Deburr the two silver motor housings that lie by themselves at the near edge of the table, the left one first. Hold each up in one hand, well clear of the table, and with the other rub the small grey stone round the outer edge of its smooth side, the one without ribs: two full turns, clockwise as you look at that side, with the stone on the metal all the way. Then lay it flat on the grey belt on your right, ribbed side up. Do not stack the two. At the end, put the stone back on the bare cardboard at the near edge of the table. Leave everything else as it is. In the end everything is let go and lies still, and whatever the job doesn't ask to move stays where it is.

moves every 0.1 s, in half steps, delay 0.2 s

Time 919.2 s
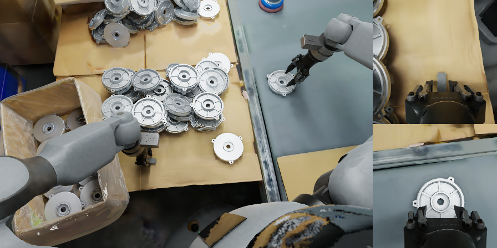C567 R599735403474597505504496600060e639620324 L464746317514599500495500400035e416610262

R493450506 L508480501
R491450505 L519480502503494493518
R496438498 L532474501505490489518
R493452506 L523480502503492493513
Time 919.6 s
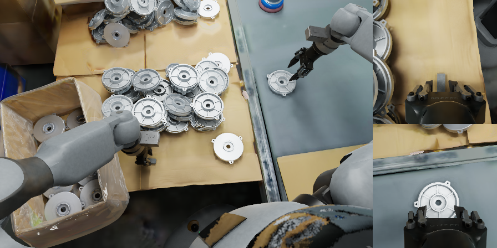C567 R600726402475597504504497600060e641620321 L466742317516599501498501400041e415608260

R491482505 L537486501505488489500
R496498498 L553488504507480484500
L569490498510478478500
L574492500511476476500
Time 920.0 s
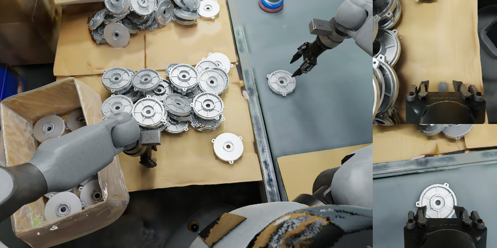C567 R599720403474597505504496600060e643620319 L471739318522597506507504400053e412610257

L573494498511476476500
L575492499511476476500e491516487
L576492497509474475500e496510494
L570494496510476478500
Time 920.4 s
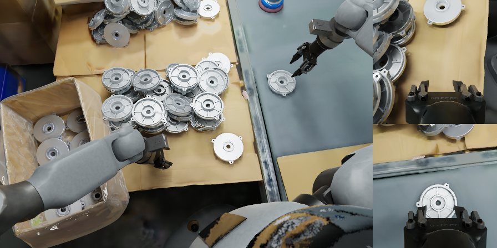C567 R599720403474596505504496600060e643620319 L486738319536591519527510404053e407617251

L571496493510476478500
L576492497509476475500e499530497
L578490498508474477500e509520513
L570494496506474483500
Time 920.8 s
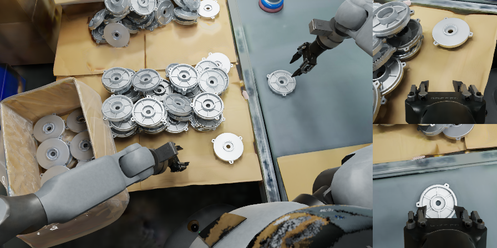C567 R599720403474596505504496600060e643620319 L500737320545582534546511412053e406624249

L577496491499474487500
L578492498498474490500e532532541
L554490498498486495500e531496544
L542494495496488498500
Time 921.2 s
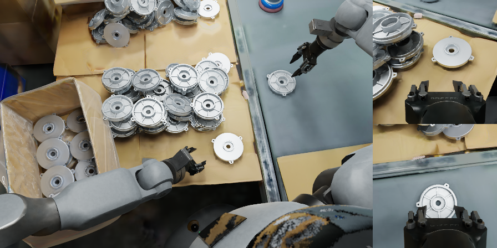C567 R599720403474596505504496600060e643620319 L514736321545576546565507424053e409631252

L534498502495482502500
L550494496495484498500e541496549
L533492500496490498500e536472547
L521496498497494501500
